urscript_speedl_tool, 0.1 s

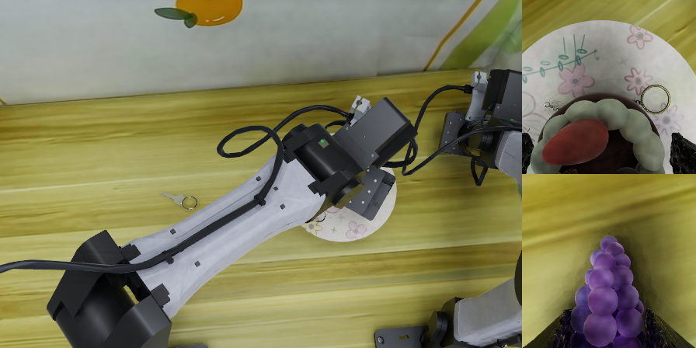R 355 811 394, 9 87 48, 98 1 -19, 46. L 121 692 269, 21 91 35, 85 0 -52, 87. Camera 834, 0 93 36, 100 0 0

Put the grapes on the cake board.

speedl(in_tool([0.000, 0.000, 0.000, 0.00, 0.00, 0.00]), a=5) # right
rq_move(183) # right
speedl(in_tool([0.011, -0.006, -0.120, 0.01, -0.04, 0.00]), a=5) # left
rq_move(16) # left
